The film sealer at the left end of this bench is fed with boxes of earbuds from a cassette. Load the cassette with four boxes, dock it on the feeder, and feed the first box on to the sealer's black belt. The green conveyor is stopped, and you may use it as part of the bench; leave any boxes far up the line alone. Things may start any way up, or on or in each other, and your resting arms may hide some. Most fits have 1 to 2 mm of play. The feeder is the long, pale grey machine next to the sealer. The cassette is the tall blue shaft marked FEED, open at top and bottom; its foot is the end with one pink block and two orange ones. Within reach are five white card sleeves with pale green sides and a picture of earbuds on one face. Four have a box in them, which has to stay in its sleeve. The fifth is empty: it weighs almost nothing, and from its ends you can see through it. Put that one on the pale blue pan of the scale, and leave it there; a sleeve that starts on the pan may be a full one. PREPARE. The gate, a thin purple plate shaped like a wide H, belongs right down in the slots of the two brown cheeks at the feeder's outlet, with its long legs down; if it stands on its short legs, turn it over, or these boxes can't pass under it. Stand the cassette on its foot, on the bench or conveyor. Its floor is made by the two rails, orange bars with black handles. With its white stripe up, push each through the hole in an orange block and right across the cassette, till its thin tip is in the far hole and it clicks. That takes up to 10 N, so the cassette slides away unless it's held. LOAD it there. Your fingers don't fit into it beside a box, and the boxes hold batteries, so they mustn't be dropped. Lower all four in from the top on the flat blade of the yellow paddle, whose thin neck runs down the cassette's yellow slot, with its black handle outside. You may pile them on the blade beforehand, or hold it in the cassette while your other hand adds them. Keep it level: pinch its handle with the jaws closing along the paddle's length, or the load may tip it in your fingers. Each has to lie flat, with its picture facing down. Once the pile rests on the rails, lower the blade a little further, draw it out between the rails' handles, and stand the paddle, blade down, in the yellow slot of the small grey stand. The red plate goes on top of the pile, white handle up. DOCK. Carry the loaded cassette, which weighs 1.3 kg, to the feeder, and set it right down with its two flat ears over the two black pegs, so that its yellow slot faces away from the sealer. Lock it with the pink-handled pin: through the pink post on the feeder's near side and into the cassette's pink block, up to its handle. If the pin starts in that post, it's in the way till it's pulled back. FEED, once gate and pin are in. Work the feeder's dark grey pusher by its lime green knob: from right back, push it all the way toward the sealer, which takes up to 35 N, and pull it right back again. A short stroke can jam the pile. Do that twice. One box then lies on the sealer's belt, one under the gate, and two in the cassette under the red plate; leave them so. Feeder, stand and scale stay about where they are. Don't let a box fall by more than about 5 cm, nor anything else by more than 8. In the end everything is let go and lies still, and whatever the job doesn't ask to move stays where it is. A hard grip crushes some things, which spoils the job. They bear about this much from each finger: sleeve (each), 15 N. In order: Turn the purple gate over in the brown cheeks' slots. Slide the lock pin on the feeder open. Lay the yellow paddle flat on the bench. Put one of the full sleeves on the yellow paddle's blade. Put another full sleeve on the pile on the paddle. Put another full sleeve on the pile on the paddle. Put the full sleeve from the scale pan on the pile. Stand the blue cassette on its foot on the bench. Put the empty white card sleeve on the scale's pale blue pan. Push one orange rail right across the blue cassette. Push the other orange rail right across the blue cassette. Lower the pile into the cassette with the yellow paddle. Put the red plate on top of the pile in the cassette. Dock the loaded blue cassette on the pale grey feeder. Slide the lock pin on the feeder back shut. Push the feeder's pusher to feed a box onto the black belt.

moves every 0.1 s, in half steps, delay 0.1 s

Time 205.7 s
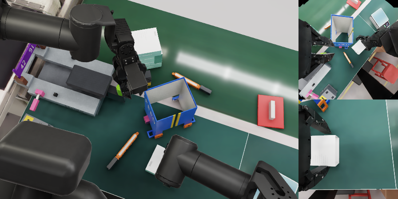C570 R522806294500600500457500410108e568700255 L488743343510596475406500465028e398668353

R502500499500500500495
R500500500500500500492
R499500498500500500492
R500500500500500500492
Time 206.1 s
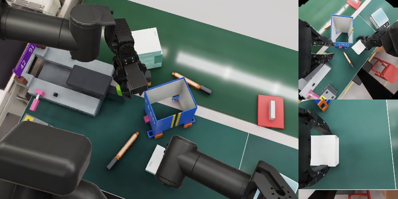C570 R522806294500600500458501409101e568700255 L488743343510596475406500465028e398668353

R500500500500500500494
hold
hold
hold
R500500500500500500506
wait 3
R502470499 L494500491490488494513
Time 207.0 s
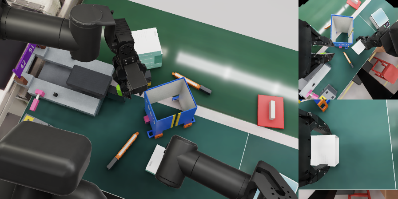C570 R522806294500600501458501409098e568700255 L488743343510596475406500465028e397668353

R502440499 L489502480480476489513
R502452508 L489504490486482493510
R512470505502508499500 L490504486486482493500
R521474492500514500500 L490502480481474491500
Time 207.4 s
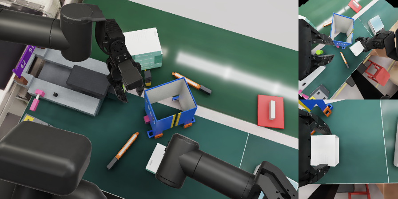C570 R522798294500600500458500409098e569697254 L487744341517593468410501456040e392671353

R533480493502522499500 L482506478477470492500
R541490491502526499500e510474468 L483506474477470492500
R545496490500528500500e510472468 L483508474480468493500
R548494493499528498500 L482510472481468497500
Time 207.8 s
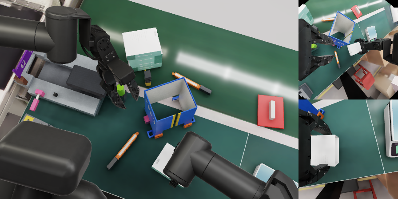C570 R529795291500600500443500418098e571693248 L485744336533585459422499437041e381677353

R547494491501530498500 L483512467479468499500
R545494490502530499500 L485512467480466501500
R544494488500528500500 L482514465482466503500
R546494488500528500500 L481514461483468505500
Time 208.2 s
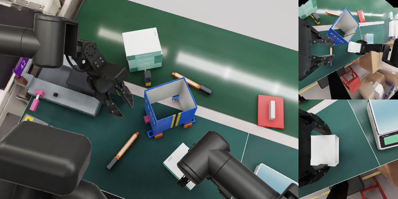C570 R537794289500600500428500431098e572689241 L482746329544578456440490421041e373682351

R544494488500528500500 L481516460482468509500
R546494488499528498500 L483518459482468511500e484516494
R545496490501528498500 L483520459485468512500e488514495
R547496490502530499500 L481522460485468514500
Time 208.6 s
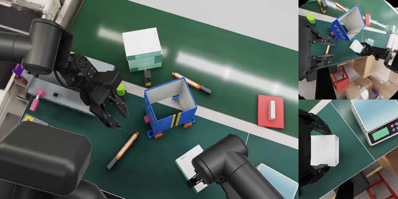C570 R546792287500600500416500446098e573685234 L479749321551575458461476411041e369687349

R546494486500530500500 L481522460484470517500
R546494488499528498500 L481524460484472519500
R545494490499528498500 L483526461487472520500
R547494490500528500500 L483530461487472522500
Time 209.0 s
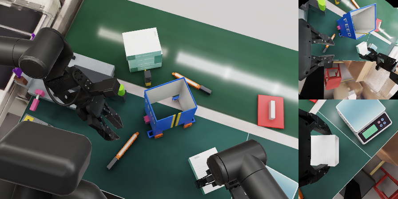C570 R554791284500600500407500464098e572682229 L476753313551577461485464408041e368690349

R546494488502528499500 L486530462487472522500
R544496486499528498500 L486532462488474524500
R543496484499528498500 L487534466488474526500
R546496486500528500500 L489536468490474525500
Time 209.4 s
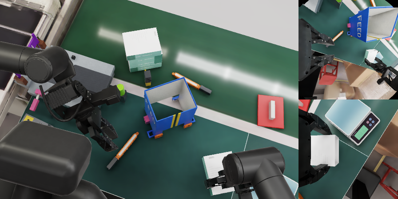C570 R562790281500600500401500483098e572679225 L474758306546582465511455411041e370692349

R548494485500530500500 L491540473493474527500
R544494486499530498500 L491544475495476526500
R546494488499528498500 L493546483497476528500
R544496486500528500500 L494548487499476527500e536510505
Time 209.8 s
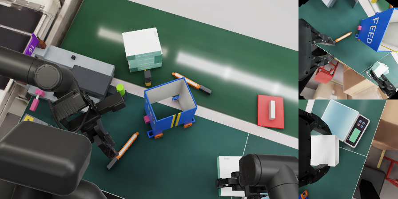C570 R571789279500600500400500503098e571677222 L472766303537588470537456418041e374695349

R546496486500528500500 L498550494503476528500
R546496486499528498500 L498552501506476530500
R546494486499528498500 L503554505507476527500
R544494486500528500500 L505558511511476526500
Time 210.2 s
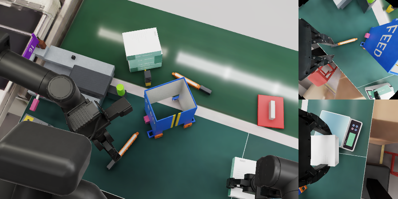C570 R579788276500600499403500523098e570676220 L472776303524595478559468426041e383698350

R544496486499526498500 L507556512513478526500
R538496488499524498500 L507550511512484522500
R528498490500518500500 L507540511510488516500
R523498494502514499500 L505532511509490512500e539496500
